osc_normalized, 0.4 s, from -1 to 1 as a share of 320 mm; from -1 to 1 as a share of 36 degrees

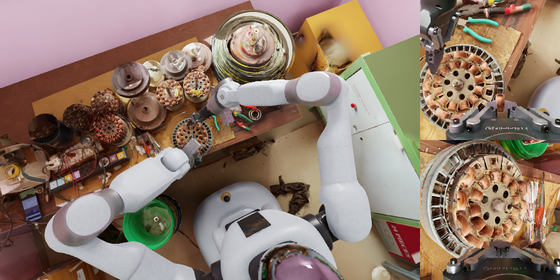R 513 29 497, 6 65 -76, -2 76 65, 0. L 377 45 554, 11 -30 -95, -94 -35 0, 12. Camera 231 59 1735, 14 -7 -99, -44 -90 0

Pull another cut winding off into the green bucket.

[0.000, 0.000, 0.000, 0.000, 0.000, 0.000, 1.00, -0.065, 0.045, 0.045, 0.027, 0.026, -0.032, 1.00]
